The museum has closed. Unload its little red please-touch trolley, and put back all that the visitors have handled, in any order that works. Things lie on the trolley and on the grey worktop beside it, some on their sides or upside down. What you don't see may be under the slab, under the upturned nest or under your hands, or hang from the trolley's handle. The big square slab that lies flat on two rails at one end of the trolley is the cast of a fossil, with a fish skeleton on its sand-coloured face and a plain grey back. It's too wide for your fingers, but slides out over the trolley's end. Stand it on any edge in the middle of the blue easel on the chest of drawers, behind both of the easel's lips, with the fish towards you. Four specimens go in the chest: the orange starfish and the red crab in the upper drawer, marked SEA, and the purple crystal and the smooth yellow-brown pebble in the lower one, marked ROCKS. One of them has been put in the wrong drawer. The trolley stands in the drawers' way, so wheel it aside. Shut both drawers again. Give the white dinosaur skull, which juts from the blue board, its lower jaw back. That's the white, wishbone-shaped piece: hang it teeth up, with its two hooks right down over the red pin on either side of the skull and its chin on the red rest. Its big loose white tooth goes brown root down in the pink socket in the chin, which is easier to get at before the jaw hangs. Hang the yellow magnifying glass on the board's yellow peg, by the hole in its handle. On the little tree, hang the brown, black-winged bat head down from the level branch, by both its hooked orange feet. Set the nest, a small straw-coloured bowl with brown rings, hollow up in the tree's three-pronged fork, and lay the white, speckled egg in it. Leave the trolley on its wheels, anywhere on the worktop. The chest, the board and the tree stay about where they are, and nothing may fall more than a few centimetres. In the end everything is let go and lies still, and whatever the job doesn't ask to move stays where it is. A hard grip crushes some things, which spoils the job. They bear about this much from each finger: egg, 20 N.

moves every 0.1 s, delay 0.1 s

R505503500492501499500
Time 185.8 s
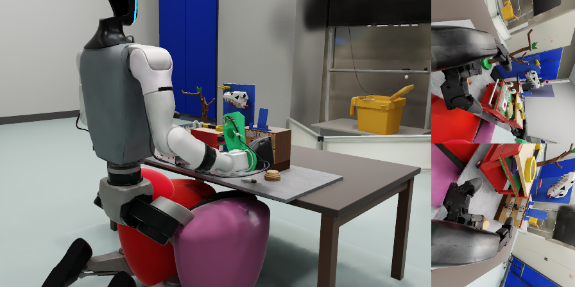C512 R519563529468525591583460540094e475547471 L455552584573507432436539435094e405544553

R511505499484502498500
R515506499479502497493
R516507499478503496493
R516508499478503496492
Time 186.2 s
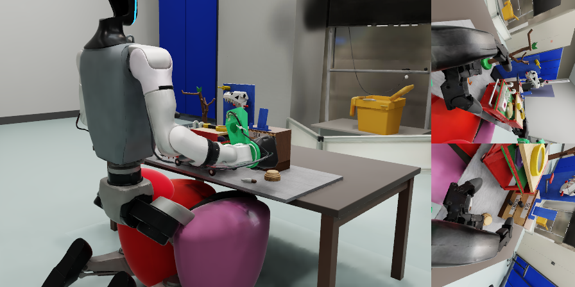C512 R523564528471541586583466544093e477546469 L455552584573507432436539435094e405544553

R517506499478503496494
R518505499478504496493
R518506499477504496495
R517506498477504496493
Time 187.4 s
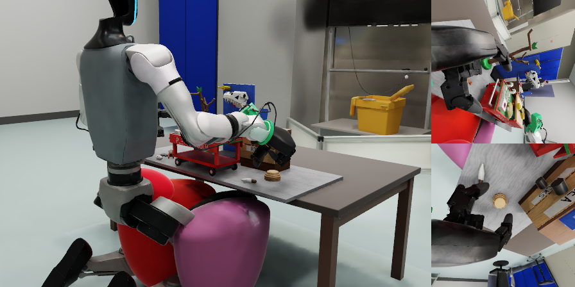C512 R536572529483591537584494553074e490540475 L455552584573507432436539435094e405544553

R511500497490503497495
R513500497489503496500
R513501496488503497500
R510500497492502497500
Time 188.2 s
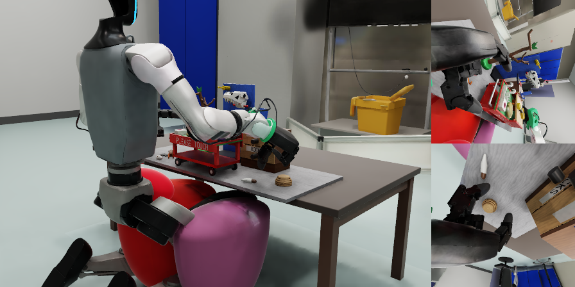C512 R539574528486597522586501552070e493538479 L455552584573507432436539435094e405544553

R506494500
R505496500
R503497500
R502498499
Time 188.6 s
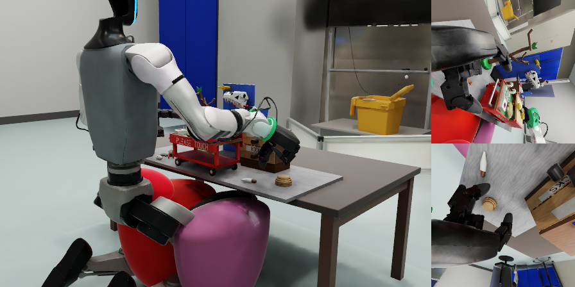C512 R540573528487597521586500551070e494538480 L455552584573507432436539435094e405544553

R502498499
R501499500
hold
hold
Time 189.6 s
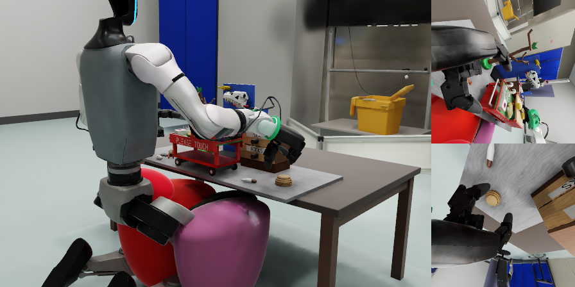C512 R543573525492599515581498558070e495536477 L455552584573507432436539435094e405544553

R503508486492491496500
R501507490494495498500
R501506492496496498500
R501506491495496498500
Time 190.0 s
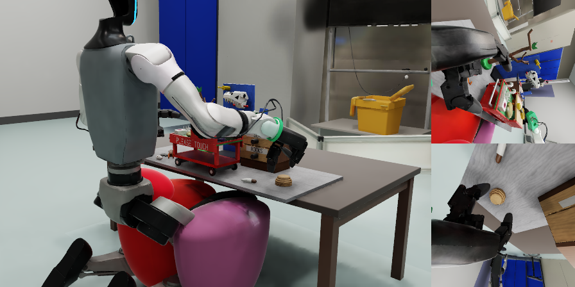C512 R544574522495600508576499565070e496535475 L455552584573507432436539435094e405544553

R502506489495495497500
R502506489494495497500
R502506489495495497500
R501506491496496498500
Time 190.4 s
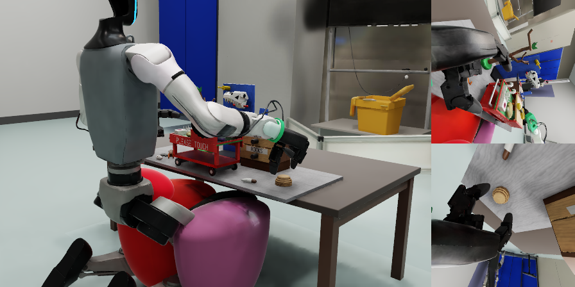C512 R545575519499600502572499570070e496534474 L455552584573507432436539435094e405544553

R500505494497498500500
R499504496
R499504496
R500502497
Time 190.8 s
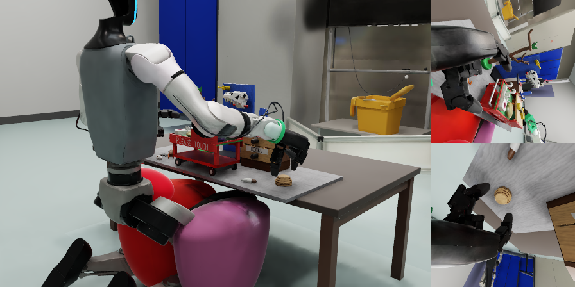C512 R545576518500600500570500572070e497534473 L455552584573507432436539435094e405544553

R500502497
R500502498
R500501498
hold
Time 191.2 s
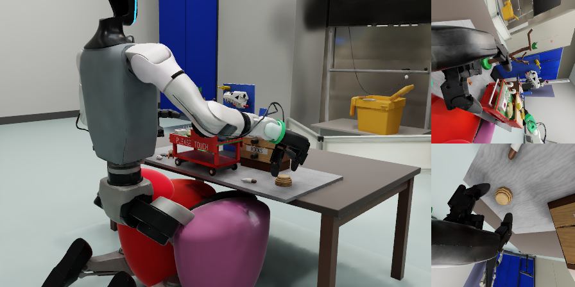C512 R545576517500600499570501572070e497534473 L455552584573507432436539435094e405544553

hold
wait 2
R499506500
R499511500
R499513501
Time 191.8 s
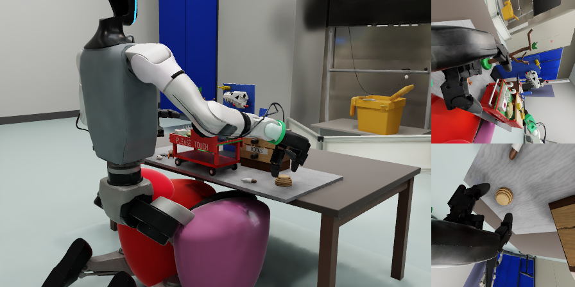C512 R545577517500600499570501571070e497534473 L455552584573507432436539435094e405544553

R498512502
R499506503
R500505503
R500506503
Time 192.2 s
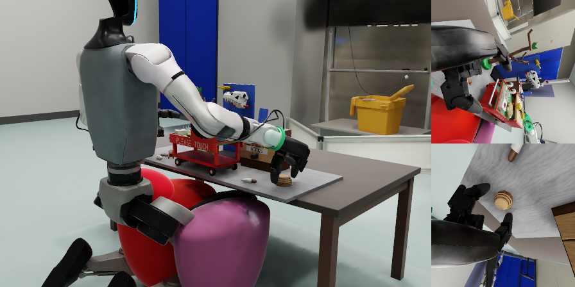C512 R545581516500600498570502571070e496535474 L455552584573507432436539435094e405544553

R499508503
R499507503
R499504503
R499502503
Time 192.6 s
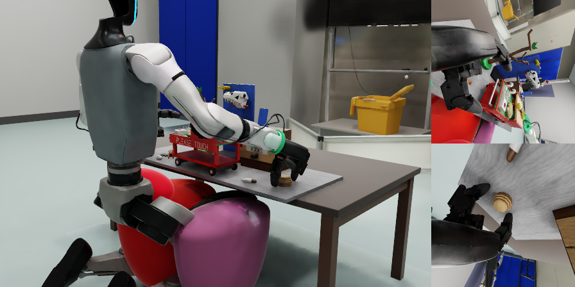C512 R545583516500600498570502571070e496535475 L455552584573507432436539435094e405544553

R499500504501499500476
R499500504501499500476
R499500504501499500460
R499500504500500499460
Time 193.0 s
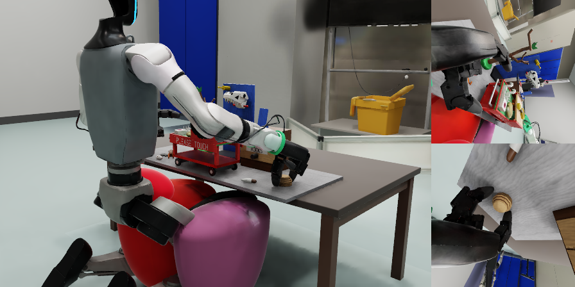C512 R545583516500600498570501571050e496535475 L455552584573507432436539435094e405544553

R499501503500500500460
R499501502500500500460
R499501501500499500460
hold
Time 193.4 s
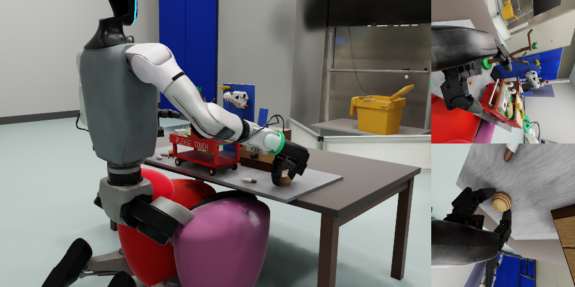C512 R545583517500600499570501571045e496535476 L455552584573507432436539435094e405544553

hold
hold
hold
R500485499 L506493497493502502500
R500470499 L512486495486504503500
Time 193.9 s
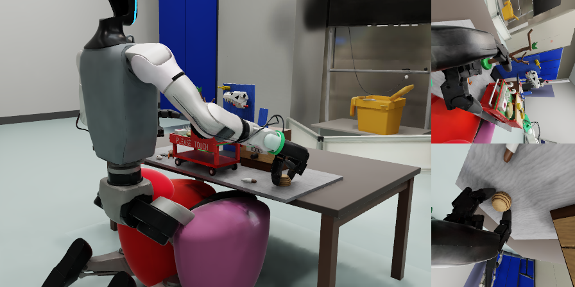C512 R545583517500600499570501572045e496535475 L455552584573507432435539434094e405544553

R501472500 L512487495488505503500
R496470503505498499490 L512486496488504502491
R489468504508496500490 L511487496487504502491
R487461506510494500490 L512485495486504502494
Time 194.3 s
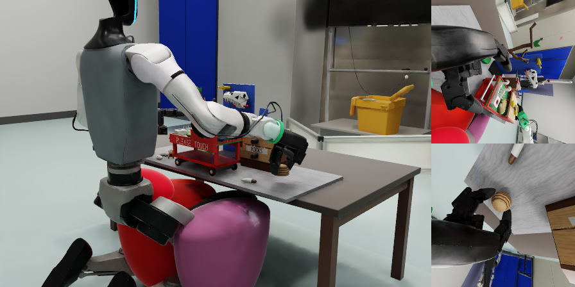C512 R543575517499600499568501573045e496534471 L458548582570499428431526433092e403544552

R482463512512493501490 L512484495486504503493
R479465516514492501490 L512484495485505503495
R478469516514492501490 L511485495486505503500
R478469517514492501490 L512485495485505503494
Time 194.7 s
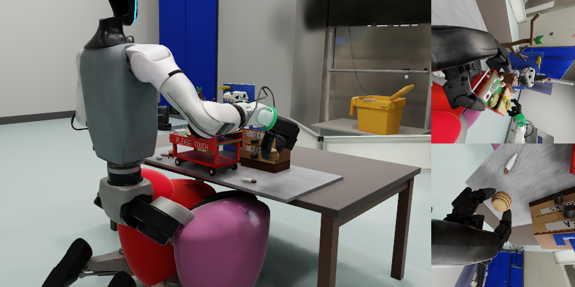C512 R535564521497599512561492579045e495533466 L463543581566489426427512433085e403543553

R477470518514491501490 L513483495485504503494
R479474517513492501490 L513484495486504502495
R477475518514492501490 L513484495486504502493
R475475520515491502490 L513483495485505503494
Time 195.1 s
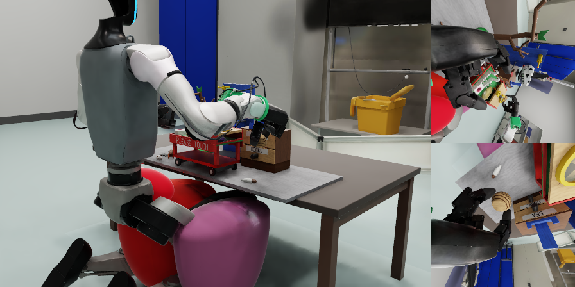C512 R527556528493596526552481583045e493534464 L467538580563479425423498436080e404542555

R478478517514492502490 L511484495486505503495
R478478518514492501490 L511484495485505503493
R476478520514491501490 L513483494484505503494
R478480518513492501490 L511484495486504502500
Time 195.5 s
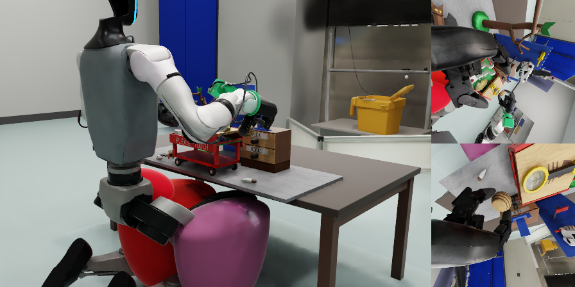C512 R519549534488591540544469584045e491536465 L471533578560469426420484442074e406541557

R478481518513491502490 L506490498492502501500
R475480521515490502490 L502494500497501500500
R478482518513491502490 L500496501
R477482519513490502490 L500496501
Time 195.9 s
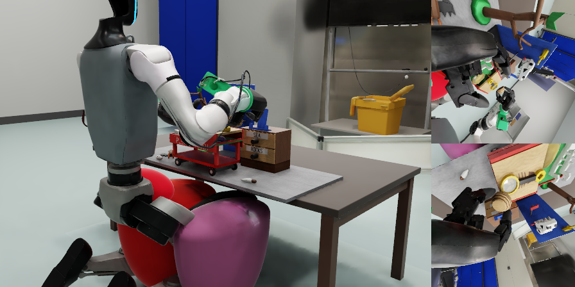C512 R512543541481583552536457583045e490539468 L474531577559464428419476446072e408541559

R475481522514489503490 L500496501
R477485519512491503490 L500496501
R478487519512491503490 L500496501
R475485521514489504490 L500497501
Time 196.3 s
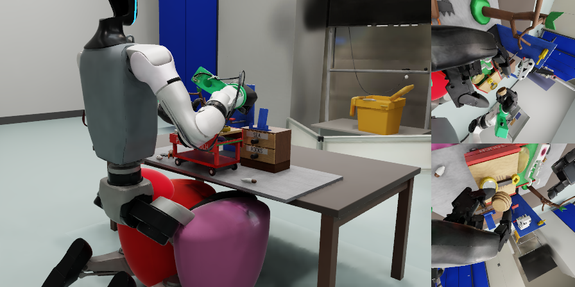C512 R504538548473575561529446579045e489541472 L474530577559463428419477446072e408541559

R479487518512490503490
R477487518512490504490
R475486521514490505490
R478488517512491505490
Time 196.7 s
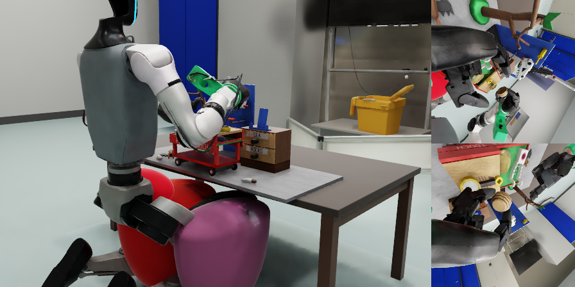C512 R497533554464564568523436573045e488542477 L474530577558463428419477446072e408541559

R479490516511491504490
R479490516511491504490
R477489518512490505490
R480492514510492505490
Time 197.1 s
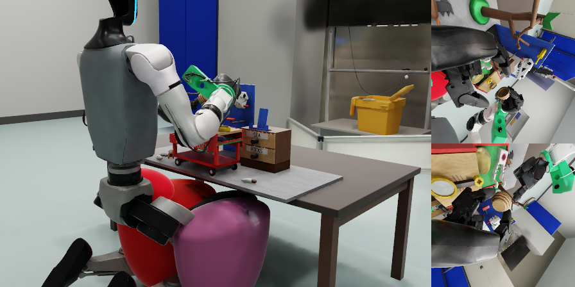C512 R490530561454553572519427566045e487543483 L474530578558463428419477446072e408541559

R482495511508493504490
R485495509506495503490
R487495508506495503490
R488496506505496503490
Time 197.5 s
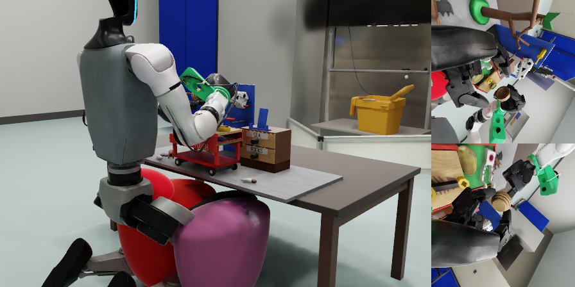C512 R486529565448545572517422561045e485543487 L474530578558463428419477446072e408541559

R489496506505496502490
R490496505504496502490
R490496505504496502490
R490496504504497502490
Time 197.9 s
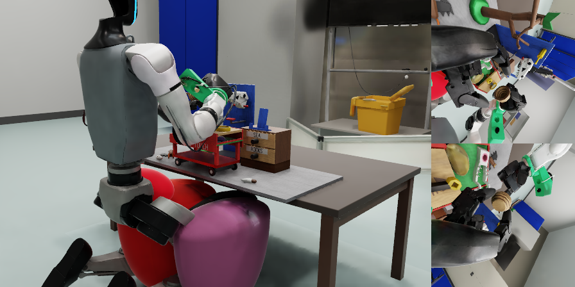C512 R483529567445541573517420558045e485543489 L474530578558463428419477446072e408541559

R492496503503498502490
R495496501
R496496501
R497497501
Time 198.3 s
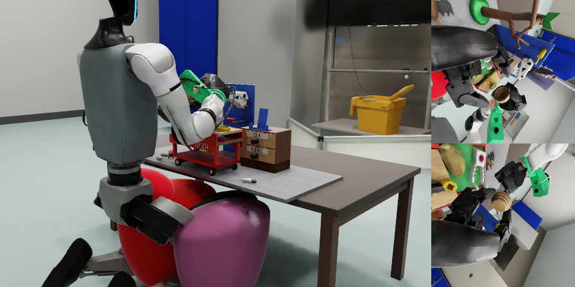C512 R482528568444539573517419557045e484543490 L474530578558463428419477446072e408541559

R497497500
R497497500
R497497500
R497497500
R498497500
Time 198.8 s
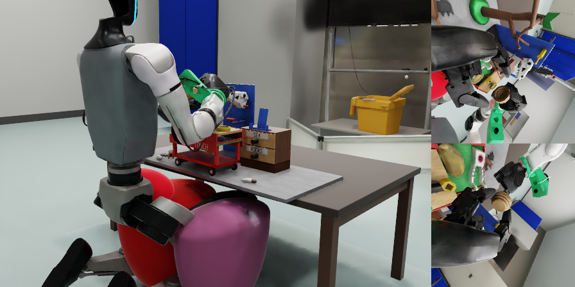C512 R481528568443539572517419557045e484543490 L474530578558463428419477446072e408541559

hold
hold
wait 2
L503497494499497500500
L505495489498495500500
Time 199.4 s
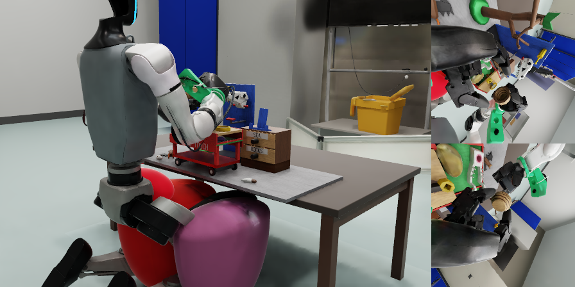C512 R481527568443538573517419556045e484543490 L474530577559463428419477446071e408541558

L505493486498495500500
L505494488498496500500
L503497492
L503498494
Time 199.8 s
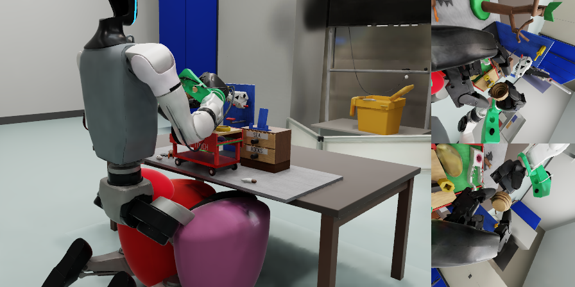C512 R481527568443538573517419556045e484543490 L476527574563462432422476442071e409543555

L504499494
L505498493
L506497492
L505498492
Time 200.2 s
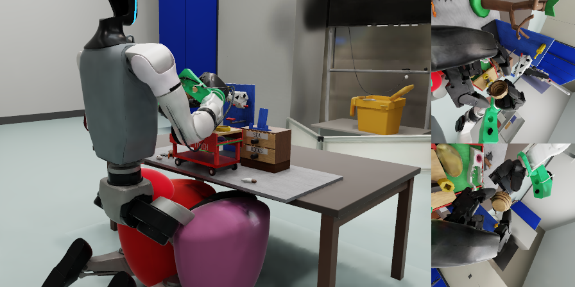C512 R481527568443538573517419556045e484543490 L477527572564462433423476441071e410544554

L503499494
L502500496
L502501496499501501486
L502501496499501501486
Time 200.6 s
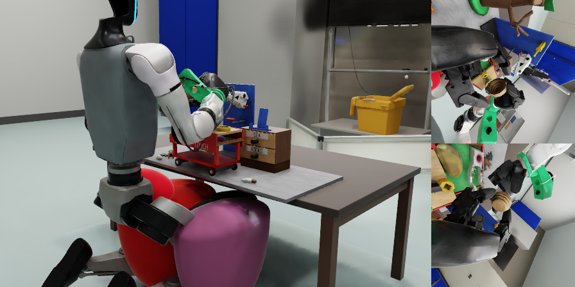C512 R481527568443538573517419556045e484543490 L478526571564462433423476440070e411544554

L501501497499501500477
L501501498500501500484
L501501498500500500460
L501501499500500500460
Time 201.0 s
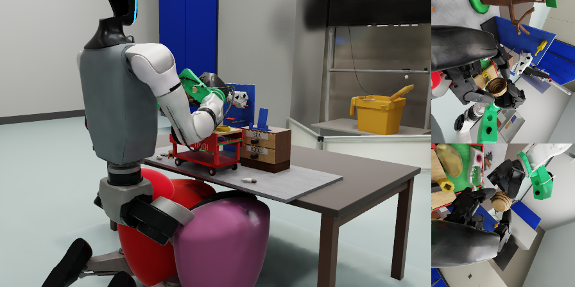C512 R481527568443538573517419556045e484543490 L478526571563462433423476441047e411544554

L500500500500500500460
L500500500500500500460
L500500500500500500460
hold
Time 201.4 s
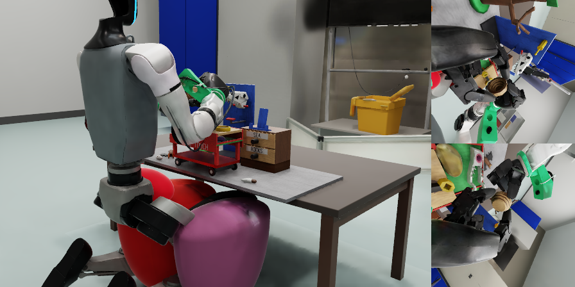C512 R481527568443538573517419556045e484543490 L478526570563461433423476441046e411544554

R500500499500499500514
R500500499500499500508
R501500499500500500523
R501500499500500500520
R502500500500501500515
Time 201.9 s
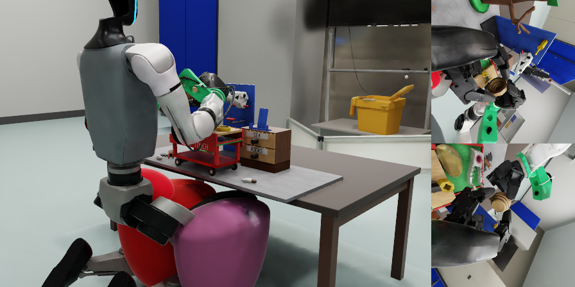C512 R481527568442538572517419556048e484543490 L478526570563461433423476441045e411544554

R502501500500501500510
R507498494500501500508
R510495490500501500506
R511493487500500500506
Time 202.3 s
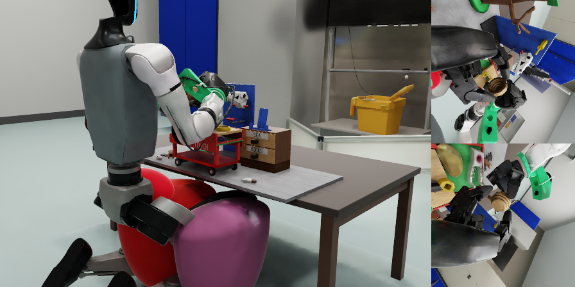C512 R482527567442538572516419556057e484543490 L478526570563461433423476441045e411544554

R507496492500500501505
R507498493500501501505
R507498493500501501505
R507497492500501501505
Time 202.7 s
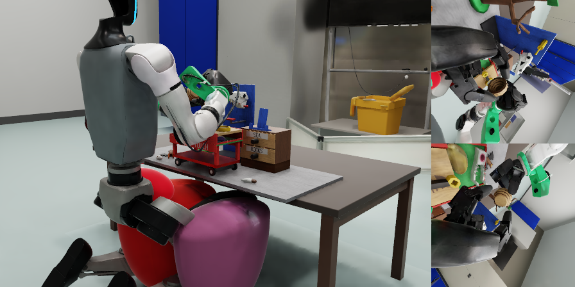C512 R484525564442538572516418556058e486543488 L478526570563461433423476441045e411544554

R507497493
R507498493
R507498493
R506499495
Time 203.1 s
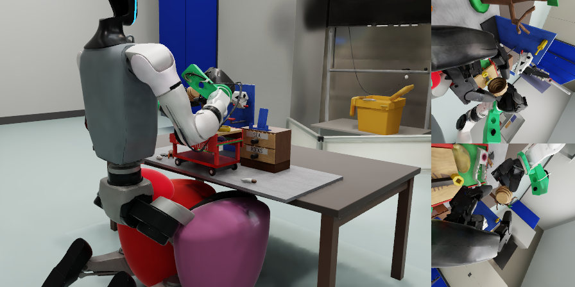C512 R486524562442537572516418555059e486543486 L478526570563461433423476441045e411544554

R504500497
R503502498
R502502499
R502502499
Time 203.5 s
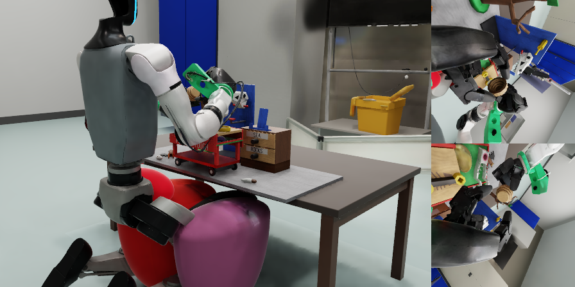C512 R486523561442537573517418555059e487543485 L478526570563461433423476441045e411544554

R502501499
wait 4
R511498490498501500500 L501499500504500504490
R522496481497502501500 L501497500507500508490
R529494476497503502500 L500496500509500511490
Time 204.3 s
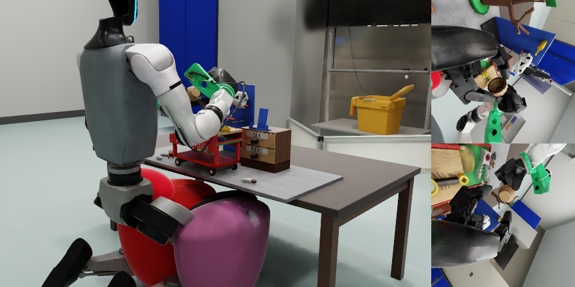C512 R489524559443539572517420557059e487543484 L478526571564465432424475440045e411544554

R530492475498503503500 L501496502509500511490
R532491474498503503500 L502497504509500511490
R531491475498503503500 L502498505509500511490
R532492475498504503500 L502499506508499511490
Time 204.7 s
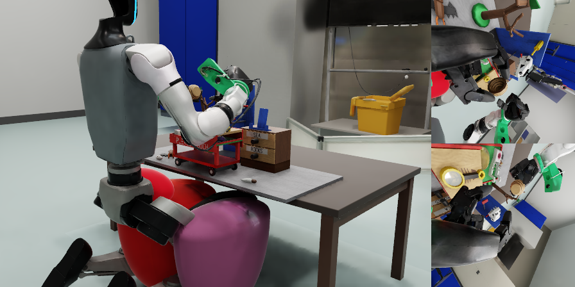C512 R499522550444540573521423560059e490540477 L479524572568482429427473437045e412541559

R533493474498504503500 L503499506508499511490
R533493474498504503500 L503499507508499511490
R533492474498504503500 L503500507509500512490
R534492473498504503500 L503502508509499513490
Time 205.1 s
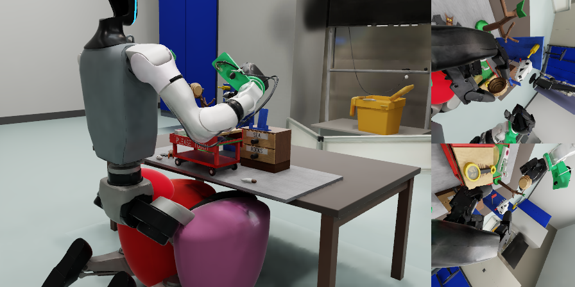C512 R510520541445541573526426562059e493537472 L481523574570498429431472433045e414537565

R533492473498504503500 L503503509508499512490
R534491473498504502500 L503503510509498512490
R535491473498504502500 L504503512509498513490e502479516
R534491473498505502500 L504502512509497512490e502478515
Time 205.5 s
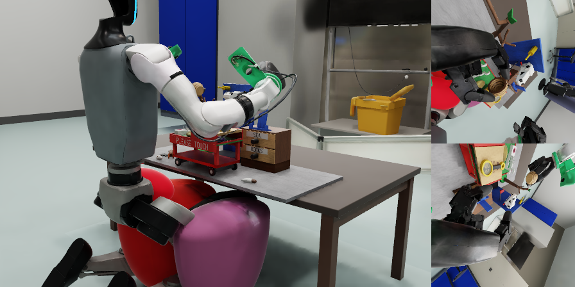C512 R520518532446543573531429564059e496533469 L482522576569516429435471430045e417531569

R522493482500504502500 L504501513510497513490
R512495491 L506501512511498514490
R504496497 L505502516513497517490
R503497499 L504503518513495518490
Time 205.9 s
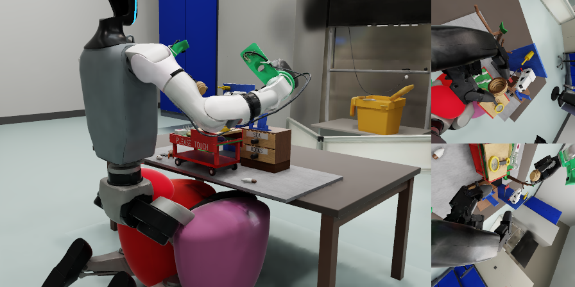C512 R527517527448542574534431564059e498531469 L485522579566535434440472425045e419523574

R503497499 L504504520514494518490
R503497499 L503504520514494518490e510469508
R502498499 L503503521515494518490e510467507
R501498499 L503504519513495518490
